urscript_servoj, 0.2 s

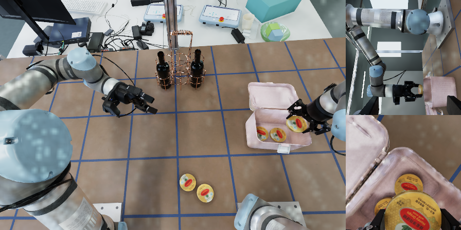R joints 55 -96 124 -119 -89 22, 408 -488 156, -1 0 -100, -83 -55 1, 72. L joints -84 -122 -86 -150 35 -92, 460 74 254, -47 -89 0, 0 0 -100, 88. Camera 183 -16 789, 41 4 -91, -2 -100 -5
servoj([0.9582, -1.6835, 2.1704, -2.0735, -1.5598, 0.3792]) # right
rq_move(47) # right
servoj([-1.4623, -2.1377, -1.5040, -2.6203, 0.6174, -1.6131]) # left
rq_move(0) # left

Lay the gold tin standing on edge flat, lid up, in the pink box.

servoj([0.9570, -1.6693, 2.1912, -2.1110, -1.5599, 0.3771]) # right
rq_move(164) # right
